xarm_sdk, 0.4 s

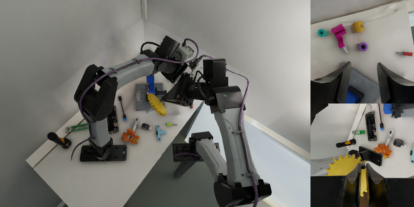R 138 -61 257, 44 71 -55, -2 -60 -80, 8. L 328 -118 127, 38 -56 -74, -81 -58 1, 46. Camera -192 -8 837, 47 -2 -88, -2 -100 1
right.set_servo_cartesian([137.9, -60.6, 256.9, -124.7, -14.3, -21.8])
right.set_gripper_position(77)
left.set_servo_cartesian([328.4, -117.9, 127.5, 178.9, -42.5, -53.7])
left.set_gripper_position(448)

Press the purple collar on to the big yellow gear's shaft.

right.set_gripper_position(0)
left.set_servo_cartesian([336.1, -126.9, 83.3, 180.9, -44.1, -47.3])
left.set_gripper_position(451)
